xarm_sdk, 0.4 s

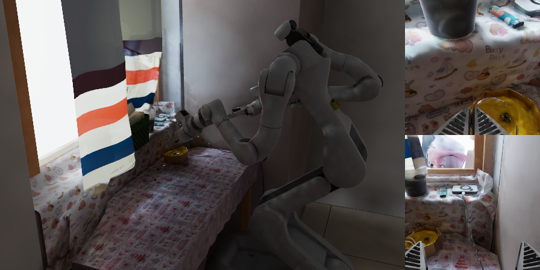R 334 -275 217, 93 -4 -37, -4 -100 1, 119. L 561 -57 94, 71 -29 -65, -38 -93 1, 3. Camera -281 1666 847, 34 -87 -34, -93 -36 0
right.set_servo_cartesian([333.8, -275.4, 217.0, 178.3, -68.2, -0.9])
right.set_gripper_position(842)
left.set_servo_cartesian([560.8, -57.3, 94.4, 179.4, -49.8, -21.6])
left.set_gripper_position(24)

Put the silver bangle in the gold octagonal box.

left.set_servo_cartesian([576.4, -89.5, 89.3, 180.5, -49.9, -31.7])
left.set_gripper_position(0)
